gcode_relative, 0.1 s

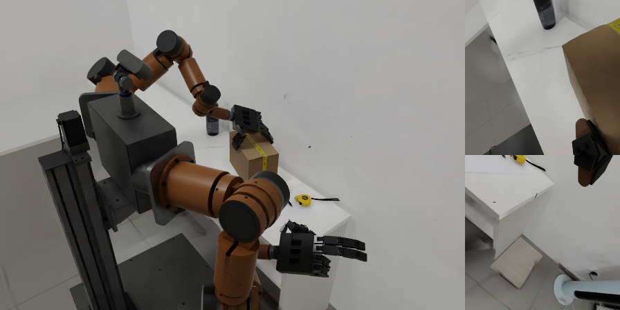R 336 -542 194, 78 2 -63, -2 100 1, 150, tips -94 -46 167, -184 -207 115, -161 -231 111, -37 -90 43, -19 -109 35. L 531 164 185, -16 29 -94, 98 19 -11, 120, tips -84 47 165, -165 189 123, -134 207 133, -37 90 42, -18 109 35. Camera -448 -1066 1190, 49 67 -56, 81 -59 0

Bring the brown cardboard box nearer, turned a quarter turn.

T2 G91 G1 X0.5 Y1.8 Z0.5 A0.2 B-0.3 C-4.4 S117.3
